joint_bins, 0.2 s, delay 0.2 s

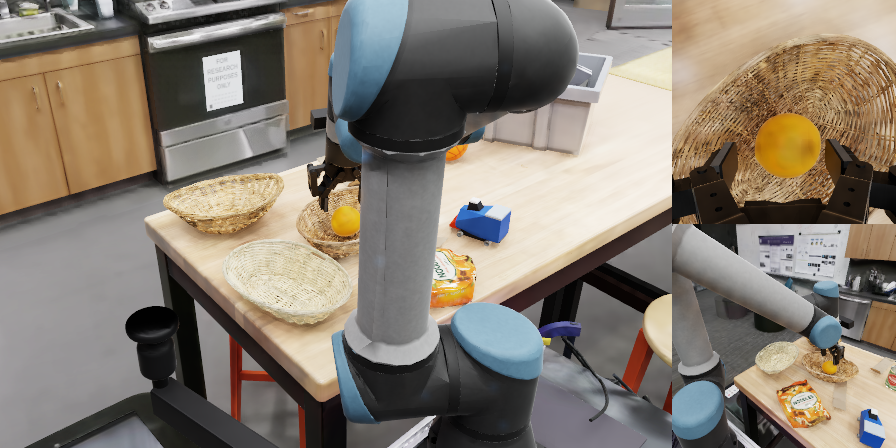R joints -219 -94 126 -136 -89 -10, 445 -182 82, 20 -13 -97, -48 -88 2, 62. Camera -331 629 701, 60 -61 -51, -71 -70 0

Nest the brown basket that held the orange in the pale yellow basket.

127 128 128 128 129 127 134
